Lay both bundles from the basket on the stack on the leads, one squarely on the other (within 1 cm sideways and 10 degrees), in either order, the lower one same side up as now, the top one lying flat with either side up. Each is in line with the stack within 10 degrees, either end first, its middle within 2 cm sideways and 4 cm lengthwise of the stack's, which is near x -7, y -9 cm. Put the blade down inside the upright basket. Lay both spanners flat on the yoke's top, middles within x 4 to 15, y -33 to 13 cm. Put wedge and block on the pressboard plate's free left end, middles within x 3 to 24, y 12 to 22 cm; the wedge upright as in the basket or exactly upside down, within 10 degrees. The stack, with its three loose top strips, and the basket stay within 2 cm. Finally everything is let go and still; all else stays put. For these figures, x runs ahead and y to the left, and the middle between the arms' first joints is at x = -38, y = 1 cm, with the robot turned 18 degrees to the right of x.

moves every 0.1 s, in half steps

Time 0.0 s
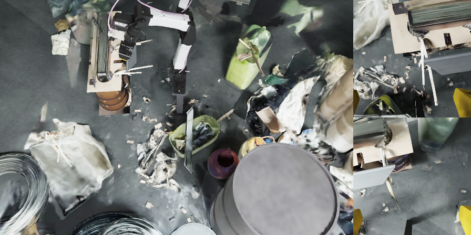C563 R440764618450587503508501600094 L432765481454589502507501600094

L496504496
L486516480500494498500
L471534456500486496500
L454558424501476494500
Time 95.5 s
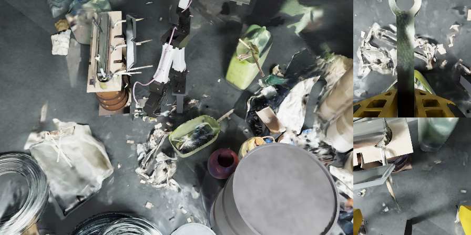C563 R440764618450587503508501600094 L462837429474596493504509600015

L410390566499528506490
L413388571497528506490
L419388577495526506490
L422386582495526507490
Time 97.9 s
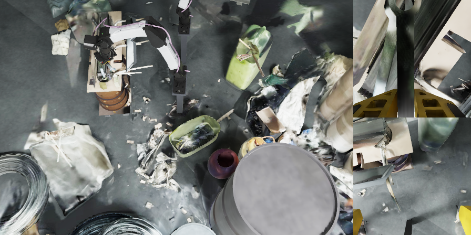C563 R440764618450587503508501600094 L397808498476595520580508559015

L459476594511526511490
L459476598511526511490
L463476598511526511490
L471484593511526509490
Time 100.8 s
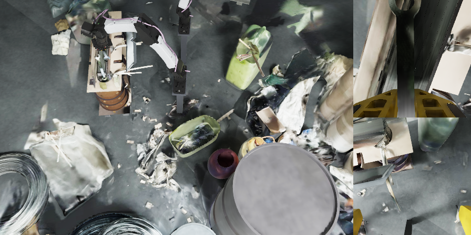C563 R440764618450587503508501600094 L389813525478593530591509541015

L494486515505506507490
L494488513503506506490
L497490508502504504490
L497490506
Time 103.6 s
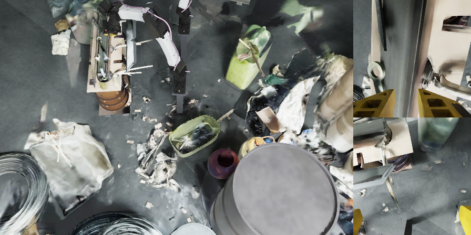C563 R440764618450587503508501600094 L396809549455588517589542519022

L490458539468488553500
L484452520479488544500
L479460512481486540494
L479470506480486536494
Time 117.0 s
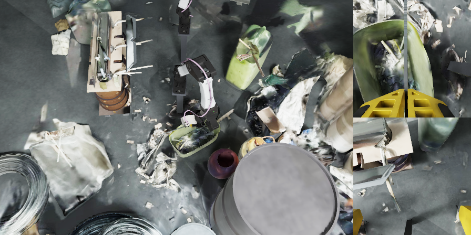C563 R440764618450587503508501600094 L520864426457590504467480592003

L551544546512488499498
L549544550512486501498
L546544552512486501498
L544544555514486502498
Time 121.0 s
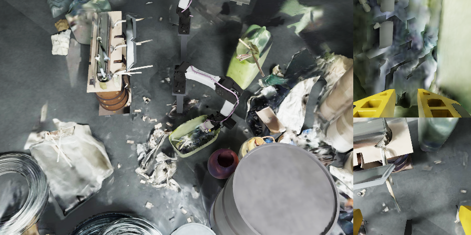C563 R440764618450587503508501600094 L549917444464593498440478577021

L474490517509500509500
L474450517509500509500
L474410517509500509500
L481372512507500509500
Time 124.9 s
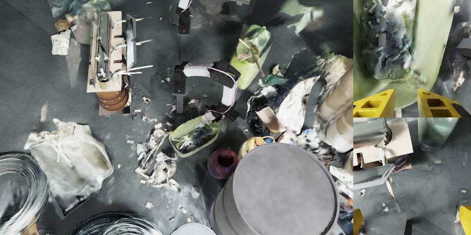C563 R440764618450587503508501600094 L547888446461592500440475576021

L489484507504500504500
L493488505
L496492504
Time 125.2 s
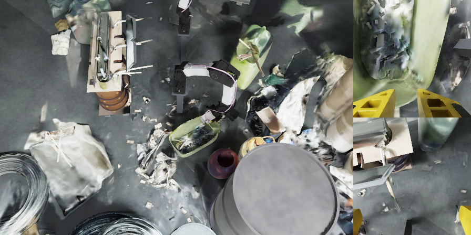C563 R440764618450587503508501600094 L547887446461592501440474576021

done
